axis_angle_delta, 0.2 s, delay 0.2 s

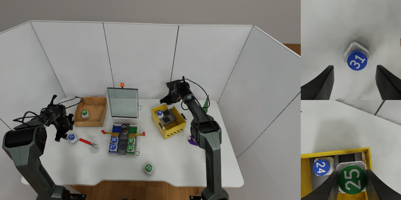R 540 -176 163, 37 13 -92, 37 -93 2, 33. L 343 415 100, 2 14 -99, 99 -14 0, 53. Camera -103 -45 923, 65 -1 -76, 1 -100 2

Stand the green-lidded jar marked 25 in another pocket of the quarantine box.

right position: 0.3 0.8 -3.7; rotation: 0.62 -0.42 0.67 1.5; gripper: 0.0
left position: 0.0 0.0 0.0; rotation: -0.14 0.96 0.26 0.1; gripper: 5.4
